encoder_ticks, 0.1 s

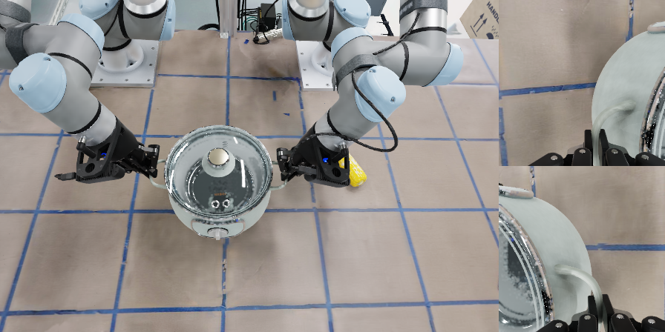R joints 88 -82 109 -117 -70 -1, 516 -176 152, 0 34 -94, -2 -94 -34, 9. L joints -91 -101 -107 -61 70 0, 524 134 152, 0 -34 -94, -3 -94 34, 9. Camera 867 0 804, -49 6 -87, 3 100 6
3044,1115,3294,713,1248,2032,9,1011,900,830,1349,2848,2046,9

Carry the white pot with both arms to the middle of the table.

3058,1073,3339,705,1249,2048,0,1026,950,775,1347,2848,2061,0
